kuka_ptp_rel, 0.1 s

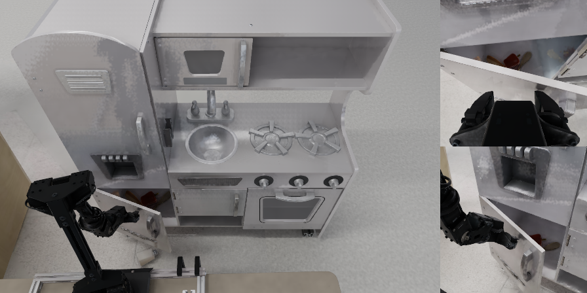R joints 14 17 66 21 -36 -1, 253 27 -110, 68 -6 -74, -12 -99 -3, 56. Camera -205 -245 728, 65 -2 -76, -2 -100 0

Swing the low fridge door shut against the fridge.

PTP_REL {A1 -1.51, A2 1.07, A3 -1.03, A4 -2.64, A5 -1.02, A6 0.33}
